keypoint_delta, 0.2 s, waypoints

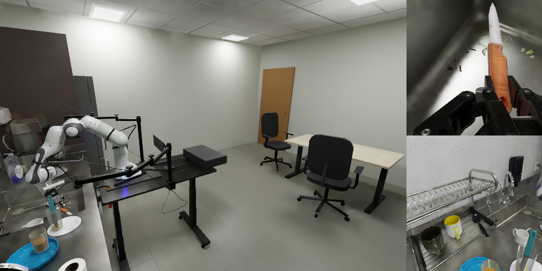R -1029 875 1186, 67 67 -33, -45 1 -89, 22. Camera 984, 0 26 97, 100 0 0

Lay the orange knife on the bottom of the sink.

R507587506489501481509500520
